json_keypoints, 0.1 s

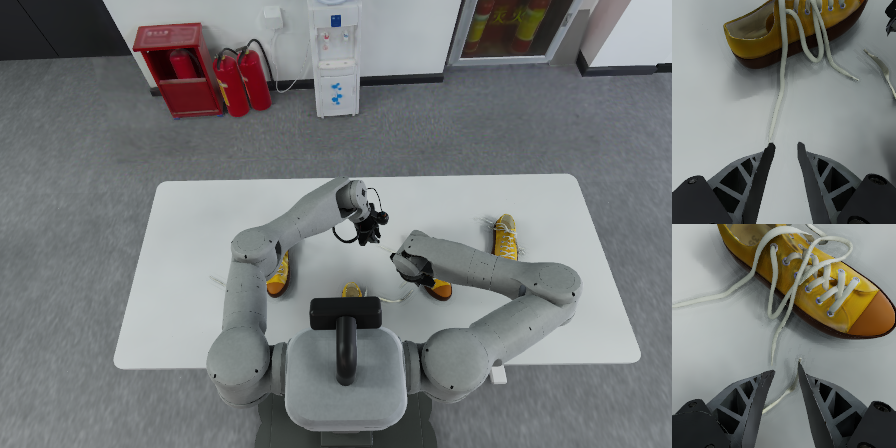R 327 -211 97, 13 -11 -99, -65 -76 0, 26. L 464 -115 98, -8 -40 -91, -97 23 -1, 25. Camera -129 1 1268, 49 2 -87, -1 -100 -2
{"right": {"points": [311.4, -197.8, 214.8, 342.1, -193.8, 96.5, 311.7, -229.0, 96.6]}, "left": {"points": [474.3, -67.6, 208.1, 442.6, -110.0, 98.1, 485.9, -120.4, 98.7]}}

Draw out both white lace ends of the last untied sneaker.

{"right": {"points": [319.3, -187.9, 198.6, 349.3, -184.6, 80.3, 319.7, -218.9, 80.5]}, "left": {"points": [487.1, -75.0, 185.7, 455.2, -117.8, 76.0, 498.3, -127.5, 76.1]}}
